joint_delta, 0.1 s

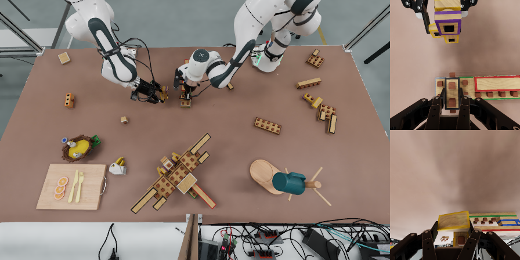R joints 48 6 -8 -154 114 144 26, 292 -185 76, 4 71 -71, -100 7 0, 64. L joints -39 31 -23 -120 9 160 29, 285 -45 69, -3 -26 -97, -100 8 0, 32. Camera 827 28 939, -34 -2 -94, 0 100 -2

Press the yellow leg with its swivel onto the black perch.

R500500500500500500500459 L494513508499505513496468
